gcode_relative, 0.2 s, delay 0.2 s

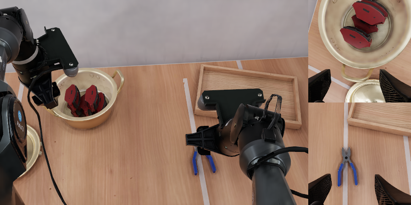R 227 -178 103, 44 2 -90, -1 -100 -3, 66. L 369 194 119, 17 -3 -98, -88 -45 -14, 71. Camera -133 -22 713, 61 -3 -79, -5 -100 0

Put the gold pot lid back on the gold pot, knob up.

T1 G91 G1 X0.0 Y0.0 Z0.0 A0.0 B0.0 C0.0 S65.8
T2 G91 G1 X-9.5 Y13.5 Z2.2 A-1.5 B0.0 C7.7 S69.1
